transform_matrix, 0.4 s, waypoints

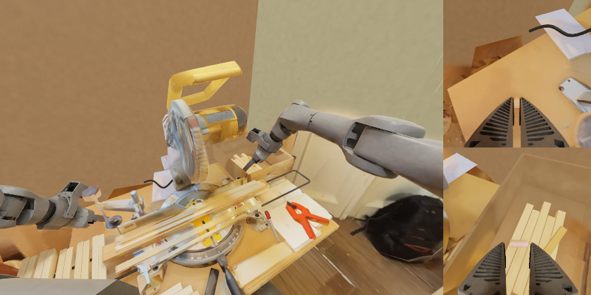R 566 -72 67, 26 37 -89, 82 -58 0, 51. L 286 503 24, 50 -4 -87, -9 -100 0, 12. Base. Camera -123 32 636, 83 3 -55, 3 -100 0
right matrix: 0.513 0.817 0.264 0.566 0.727 -0.577 0.373 -0.072 0.456 0.000 -0.890 0.067; gripper: 0.051
left matrix: 0.862 -0.086 0.499 0.286 -0.074 -0.996 -0.043 0.503 0.501 0.000 -0.866 0.024; gripper: 0.012
base: 0.000 0.000 0.000

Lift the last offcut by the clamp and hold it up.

right matrix: 0.513 0.817 0.265 0.566 0.727 -0.577 0.373 -0.072 0.457 0.001 -0.889 0.067; gripper: 0.053
left matrix: 0.859 -0.085 0.504 0.288 -0.075 -0.996 -0.041 0.505 0.506 -0.003 -0.862 0.032; gripper: 0.006
